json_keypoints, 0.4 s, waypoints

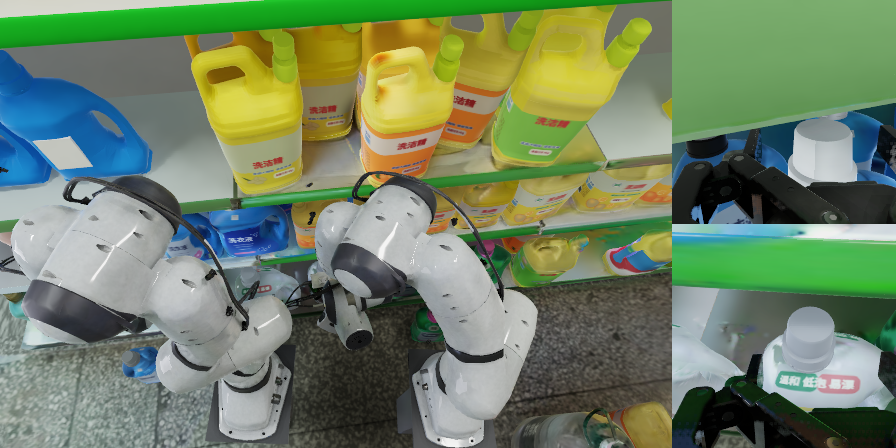R 318 69 -70, 75 23 -62, 28 -96 -2, 88. L 358 512 256, 98 -21 0, -21 -98 -1, 88. Camera -183 47 1138, 49 1 -87, 3 -100 1
{"right": {"points": [227.9, 40.7, 4.4, 302.8, 120.2, -68.8, 333.3, 16.8, -70.6]}, "left": {"points": [241.1, 536.8, 255.1, 347.2, 459.2, 255.1, 369.6, 564.3, 256.0]}}

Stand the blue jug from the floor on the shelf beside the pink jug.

{"right": {"points": [227.9, 40.7, 4.4, 302.9, 120.2, -68.7, 333.3, 17.0, -70.6]}, "left": {"points": [130.1, 551.2, 242.8, 236.7, 474.7, 233.1, 257.8, 580.3, 230.6]}}
